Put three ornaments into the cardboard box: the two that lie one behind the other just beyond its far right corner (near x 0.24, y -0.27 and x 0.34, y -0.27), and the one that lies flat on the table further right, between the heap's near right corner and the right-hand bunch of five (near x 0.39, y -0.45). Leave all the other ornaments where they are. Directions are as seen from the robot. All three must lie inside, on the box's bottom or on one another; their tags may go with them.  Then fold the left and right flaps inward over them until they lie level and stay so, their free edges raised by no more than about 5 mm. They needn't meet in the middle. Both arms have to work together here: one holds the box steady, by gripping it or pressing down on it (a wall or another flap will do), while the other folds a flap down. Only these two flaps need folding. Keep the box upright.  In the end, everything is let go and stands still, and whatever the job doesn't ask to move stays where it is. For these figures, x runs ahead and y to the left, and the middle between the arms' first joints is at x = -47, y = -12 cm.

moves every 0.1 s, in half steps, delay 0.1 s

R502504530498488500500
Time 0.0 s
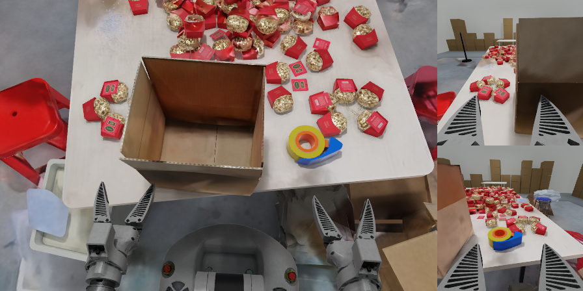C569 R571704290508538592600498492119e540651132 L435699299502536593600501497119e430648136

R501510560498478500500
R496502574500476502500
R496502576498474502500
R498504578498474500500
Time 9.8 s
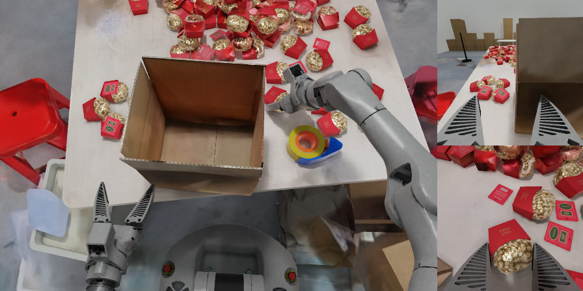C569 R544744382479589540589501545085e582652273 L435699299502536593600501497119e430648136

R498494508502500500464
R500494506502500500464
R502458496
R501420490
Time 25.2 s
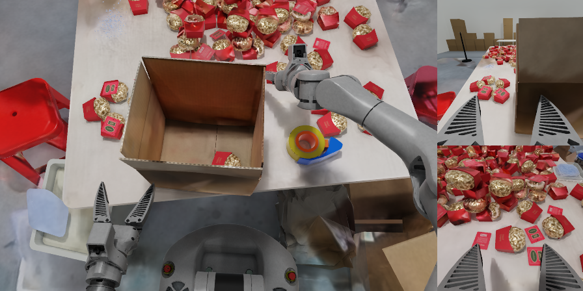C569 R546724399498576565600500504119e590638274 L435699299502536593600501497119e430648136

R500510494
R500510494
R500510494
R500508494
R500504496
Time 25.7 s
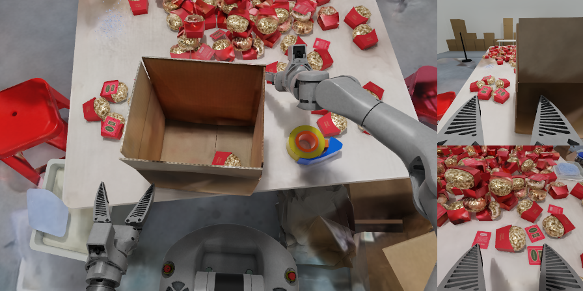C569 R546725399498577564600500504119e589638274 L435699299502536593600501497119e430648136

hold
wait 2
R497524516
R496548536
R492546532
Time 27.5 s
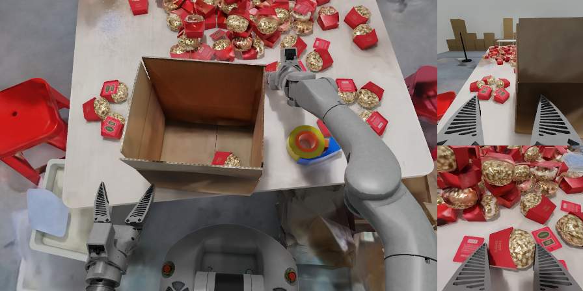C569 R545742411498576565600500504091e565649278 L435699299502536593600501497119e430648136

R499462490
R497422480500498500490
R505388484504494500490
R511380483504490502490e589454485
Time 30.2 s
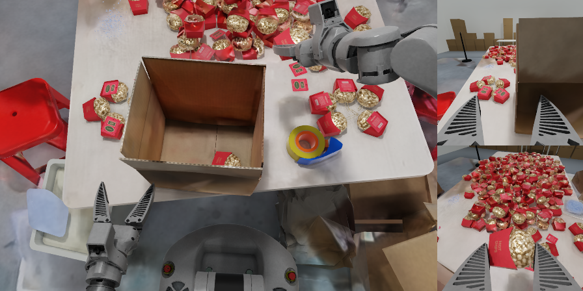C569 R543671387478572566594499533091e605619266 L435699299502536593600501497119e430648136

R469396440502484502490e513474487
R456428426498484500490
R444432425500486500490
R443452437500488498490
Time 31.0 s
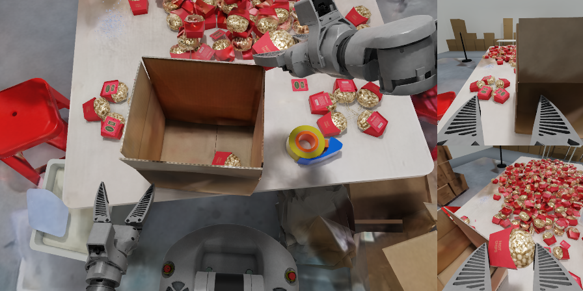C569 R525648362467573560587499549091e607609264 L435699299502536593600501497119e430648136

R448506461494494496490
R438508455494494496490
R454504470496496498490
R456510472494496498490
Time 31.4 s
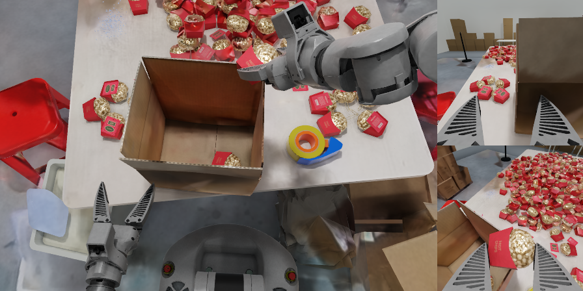C569 R516649355467576555585499552091e604606266 L435699299502536593600501497119e430648136

R448522467492496496490e479468511
R440526463492496494490e473462513
R453504476
R459516480496496496490
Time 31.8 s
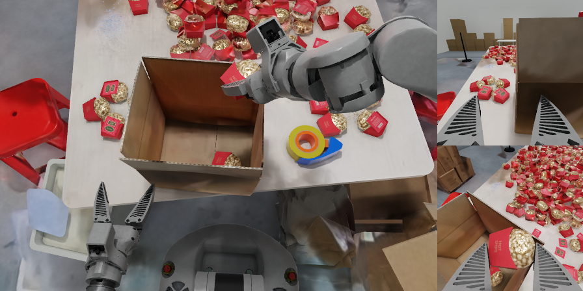C569 R507655348468581550584499554091e600601269 L435699299502536593600501497119e430648136

R455538474490496495490
R446544471488496495490e461470518
R461532480492498496490e474464507
R459520486496498496490
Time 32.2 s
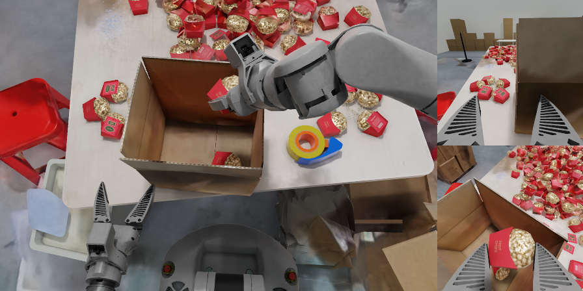C569 R499663343471585544583499556091e594599273 L435699299502536593600501497119e430648136

R455538484492498496490
R455556480490496495490
R469546484492498496490e467486512
R469548484492498496490e465482512
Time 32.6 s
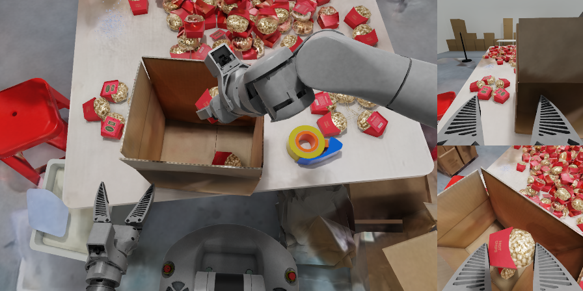C569 R492671340474588539581499558091e587596276 L435699299502536593600501497119e430648136

R459542488492498494490
R457556484490498495490
R469546486492498496490
R471552485492498496490
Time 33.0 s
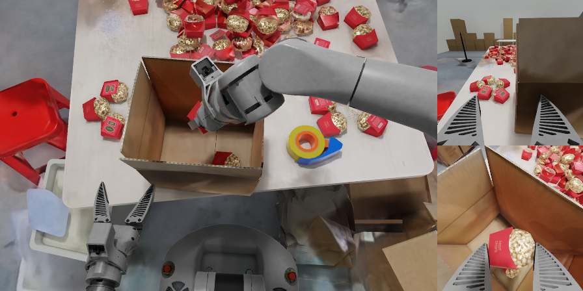C569 R486681338477591534581499559091e578596279 L435699299502536593600501497119e430648136

R467562484490498495490e451512517
R463572480488498495490e445516517
R467544486492498496490
R469550486492498496490
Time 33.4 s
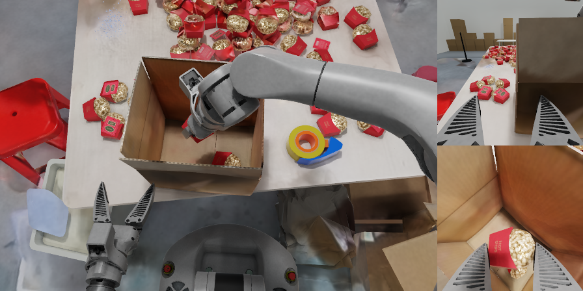C569 R481692337480594528580499560091e570599282 L435699299502536593600501497119e430648136

R469564484492498496490
R467574480490498495490
R475552485492500496490
R475554485494498496490
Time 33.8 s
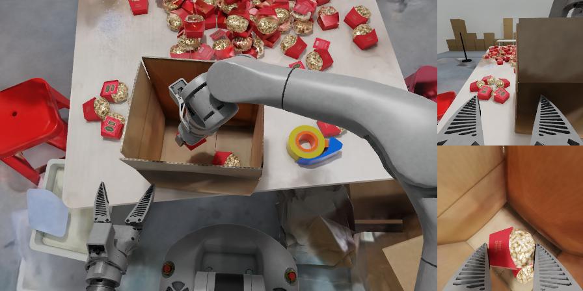C569 R476702335483596524580499561091e561604284 L435699299502536593600501497119e430648136

R473566485492498496490
R469576482492498496490
R477550483494498498490
R477550483494498498490
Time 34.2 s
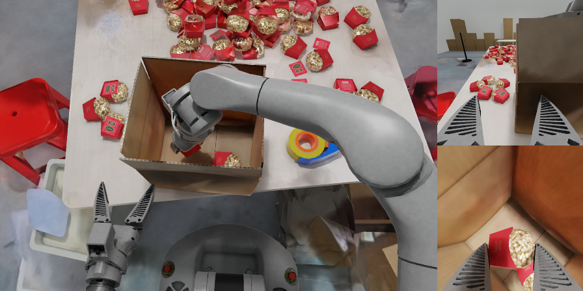C569 R471714334486597520579499561091e553612285 L435699299502536593600501497119e430648136

R475564489492500496490
R477562483492498496490
R477562483494498496490
R477568485494498496490
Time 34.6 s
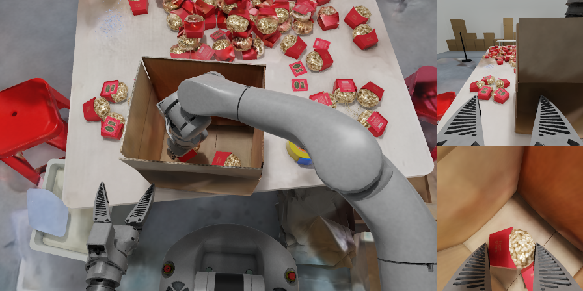C569 R468724333488598517579499562091e545619284 L435699299502536593600501497119e430648136

R481564485494498498490e463564486
R487554485e479556489
R497538484496502500518
R495516488498500500518
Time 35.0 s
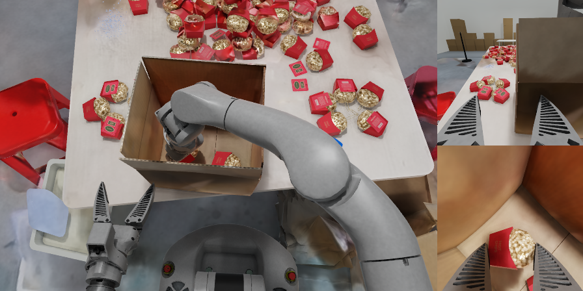C569 R466735332490598514578499562091e538628282 L435699299502536593600501497119e430648136

R494502494498500502517
R494502496
R494502496
R496502494
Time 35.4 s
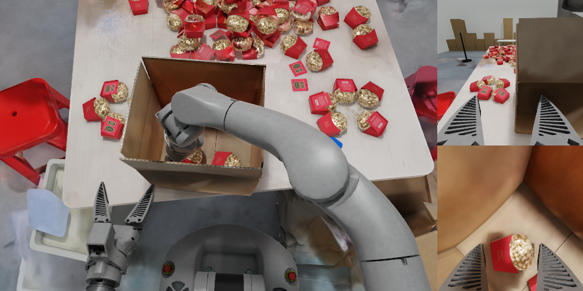C569 R465736332490598514578499562107e538629282 L435699299502536593600501497119e430648136

R496502494
R506456502504502502500
R517408509506502506500
R523380527510502507500
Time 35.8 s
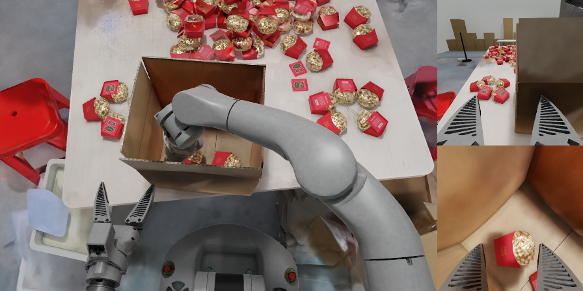C569 R466731330488598514578500563107e542626283 L435699299502536593600501497119e430648136

R528380529510504505500
R527380527510504505500
R527380527512504507500
R533382526512504507500
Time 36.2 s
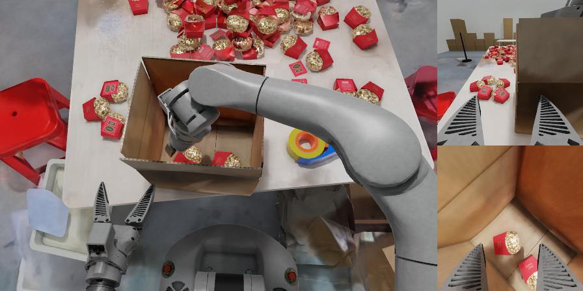C569 R470708333484597520579500562107e554612285 L435699299502536593600501497119e430648136

R539384526513504509500
R546386528515506509500
R550386527515506509500e575428472
R554390527517506511500e580430464
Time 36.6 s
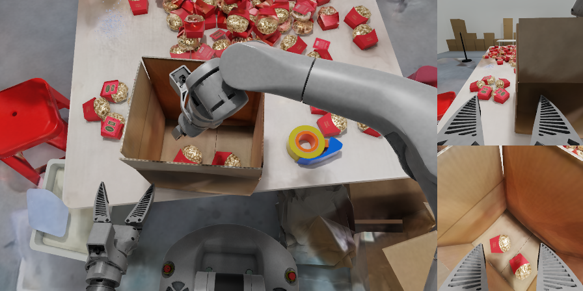C569 R478686337479594528580500560107e568600283 L435699299502536593600501497119e430648136

R558390527519506513500
R568398530519508513500
R572402534519508513500
R545440524512504507500
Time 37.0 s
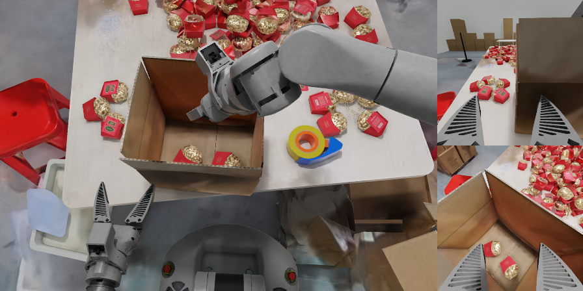C569 R490666341473588539582499557107e584591276 L435699299502536593600501497119e430648136

R515476511
R500494502
R500496500
R500496500
R500494502
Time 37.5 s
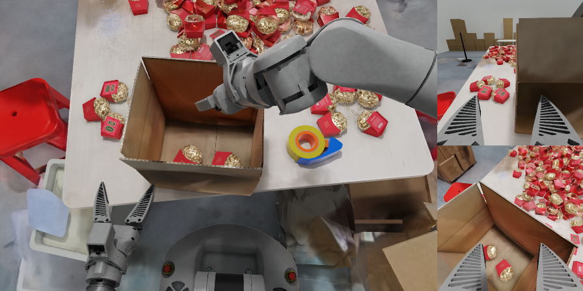C569 R494662343472586543583499556107e589590272 L435699299502536593600501497119e430648136

R498496502
hold
hold
hold
R535474516506504506513
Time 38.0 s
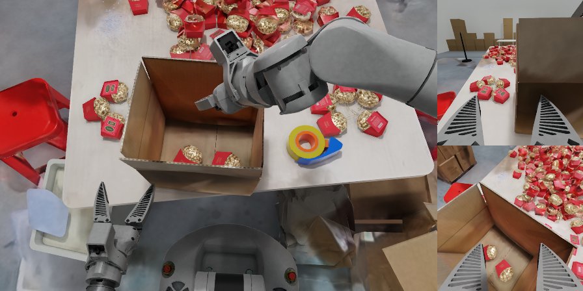C569 R494661343472586543583499556107e590590272 L435699299502536593600501497119e430648136

R572448532515506509513
R582454538515508509507
R572470532510506507500
R566478529508504508500
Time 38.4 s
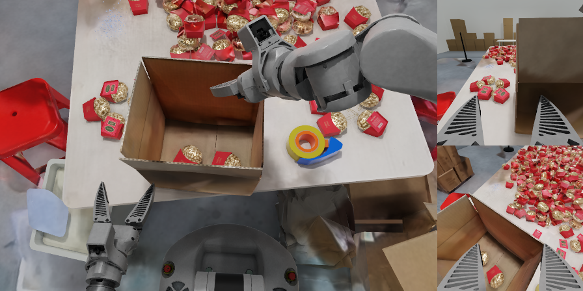C569 R506653350469580552585499553119e600592266 L435699299502536593600501497119e430648136

R543490516504504506500
R545500518504504504500
R556500527506504504500
R566500531506506506500
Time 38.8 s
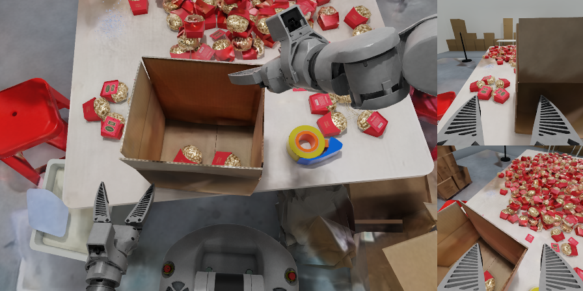C569 R516649355468576557586498551119e607595261 L435699299502536593600501497119e430648136

R543504518504504504500
R543510520504504504500
R554512529506506506500
R564514535506508506500
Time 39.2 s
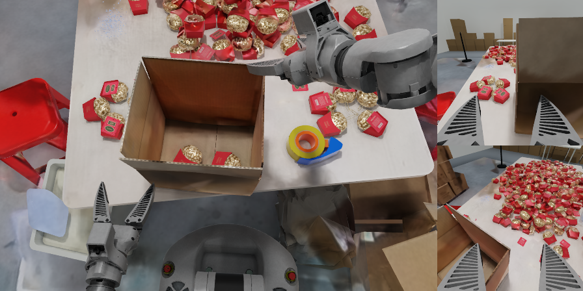C569 R527649361468572562588498548119e612600257 L435699299502536593600501497119e430648136

R541510522502506504500e515532489
R539514522502506504500e514534491
R556534529504508504500
R562536535504508506500
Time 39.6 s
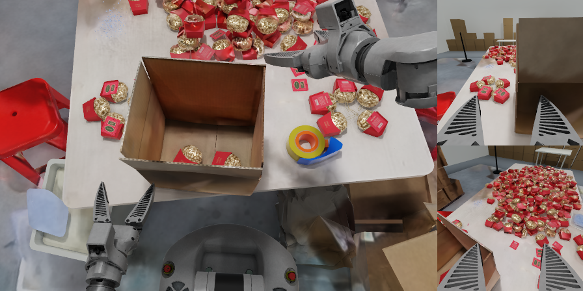C569 R537650367469568566590498544119e615606253 L435699299502536593600501497119e430648136

R537522522502506504500
R537526524502508504500
R546534534506510504500
R554546535504510504500
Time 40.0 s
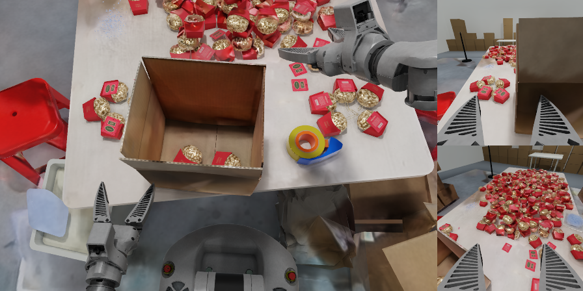C569 R546654373470564570592498540119e618611250 L435699299502536593600501497119e430648136

R533536520502506504500
R531538522502508504500
R538548530504510502500
R544556534502510502500
